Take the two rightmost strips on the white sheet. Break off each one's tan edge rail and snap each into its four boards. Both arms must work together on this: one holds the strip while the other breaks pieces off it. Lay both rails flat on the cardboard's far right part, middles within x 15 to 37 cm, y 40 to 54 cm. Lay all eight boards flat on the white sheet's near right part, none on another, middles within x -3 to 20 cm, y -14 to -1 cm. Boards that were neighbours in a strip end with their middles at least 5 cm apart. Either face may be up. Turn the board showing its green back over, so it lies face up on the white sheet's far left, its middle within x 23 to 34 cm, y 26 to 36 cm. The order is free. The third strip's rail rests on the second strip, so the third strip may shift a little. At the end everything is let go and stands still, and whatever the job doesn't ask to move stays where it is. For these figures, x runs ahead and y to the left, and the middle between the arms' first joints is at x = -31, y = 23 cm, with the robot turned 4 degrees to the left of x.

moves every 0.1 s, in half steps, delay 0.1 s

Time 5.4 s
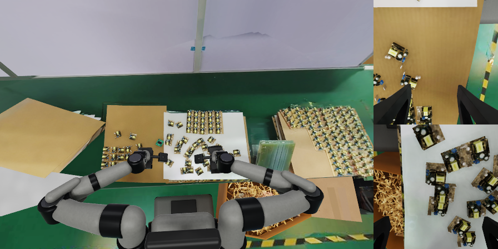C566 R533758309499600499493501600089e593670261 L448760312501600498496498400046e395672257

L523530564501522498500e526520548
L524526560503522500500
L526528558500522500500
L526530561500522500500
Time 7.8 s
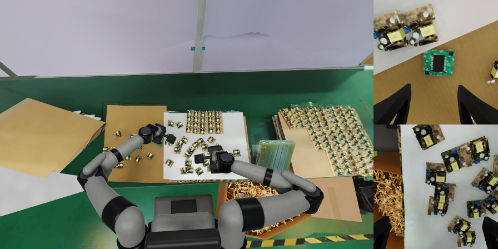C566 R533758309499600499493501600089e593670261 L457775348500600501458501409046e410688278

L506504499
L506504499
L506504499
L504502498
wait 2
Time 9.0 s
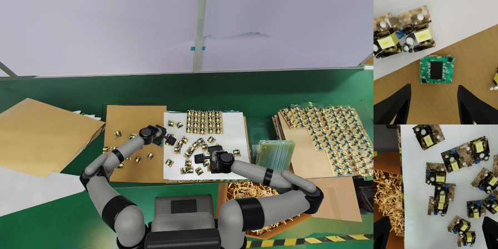C566 R533758309499600499493501600089e592670261 L457781347499600499457499410046e411691279

Re491476505 L502542497
R498496509 L506530502
R495498509 L503524502
L502514504
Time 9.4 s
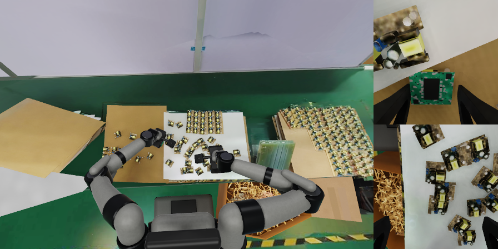C566 R533758309499600499493501600089e591668261 L456790346500600499457499410046e413696279

R500502497 L502508504
Re492482504 L502504504503502500460
Re492482504 L502500504503502500460
R499496504 L502500504503500500465
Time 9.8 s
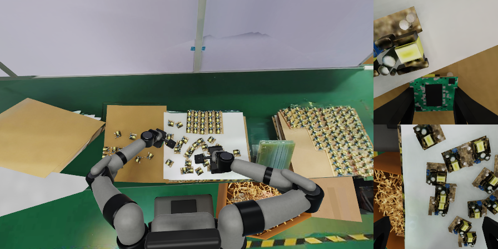C566 R534759308499600498493502600089e591666262 L456791346499600499456499410036e413697279

R498498503 L502500504501500498465
L502500504501500498465
R497502500498502503460 L503488502
R495500503496506505460 L502478501
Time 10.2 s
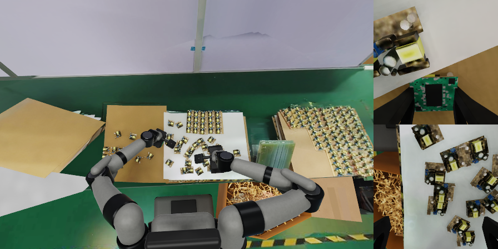C566 R533758309498600498493502600075e591666262 L457791346500600499456499410036e413696279

R489504507491512511473 L506462499500498497490
R481504511488518516493 L504450501499496494490
R478510508482522519500 L507460501498492483490
R473510509480524522500e494514518 L501474498497486475490
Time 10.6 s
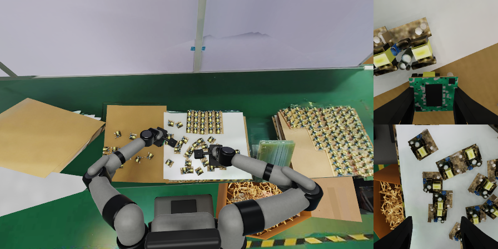C566 R530757311489599494502507600046e591668263 L460784347505600500456502410035e411694278

R472510513481526524500e494516518 L498484496496484469490
R469506517483526522500 L503492490494486465490
R467502520483524525500 L510490490496486463490
R469510511479524524500 L509486495497486465490
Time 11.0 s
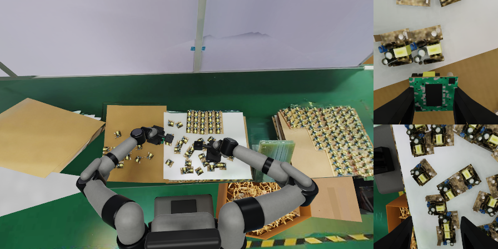C566 R524758315471595485517520596046e590672267 L461780347527596500467510406035e407694274

R471512511479526524500 L511486493497486465490
R469508514481526524500 L511486493497486465490
R469508514481524524500 L511486493496486466490
R470508512480524525500 L511486496496486466490
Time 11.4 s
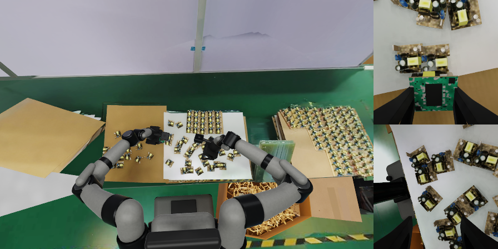C566 R518758318453586480529537588046e590677269 L463776347550587503479515403035e403697270

R469508514480526525500 L512486497497486465490
R470508515481526524500 L511486496497486465490
R469508517481526524500 L507488495496484466490
R468506515480526525500 L505488497496484466490
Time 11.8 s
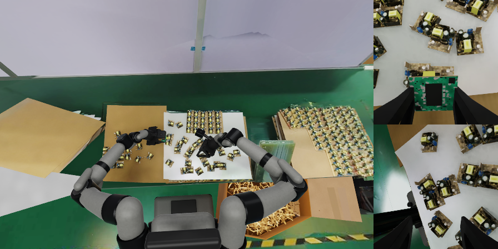C566 R512759322435573480536553577046e589684271 L467772347569572507492518402035e401701267

R469506517480526525500 L508488496497486465490
R469508517480526522500 L508488496497486465490
R469508517480526522500 L507488495496484466490
R466506517480524525500 L507486498497484465490
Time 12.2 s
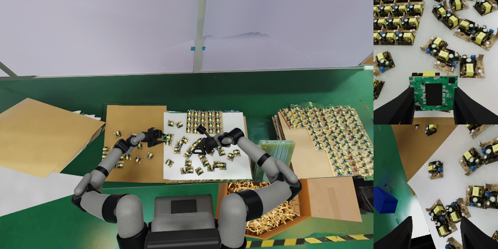C566 R505759326419557485538570560046e588691272 L469769346585551515508516402035e400706263

R469506517480524525500 L508484499497486465490
R471506518481526524500 L508486499497486465490
R471506518481526524500 L508486499497484465490
R471506518481526524500 L513484500497484465490
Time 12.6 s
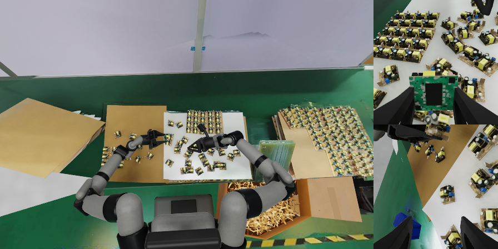C566 R500759330410542493535582546046e586697272 L470766346592532522519512403035e400711259

R471508518479526524500 L511484499497486465490
R471506518479526524500 L510484500497486465490
R471506521481526524500 L507488501497488472490
R470506519481526524500 L507490498497492478490
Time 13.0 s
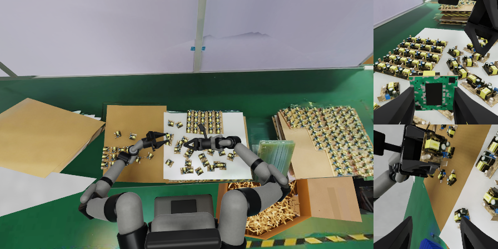C566 R493759334403524507525593527046e584705271 L473763346595508532531503405035e402718256

R471508518480526525500 L504490501500494484490
R472508516480524522500 L500492503501496488490
R484508510487516513500 L499496502501498493490
R486504512490514513500
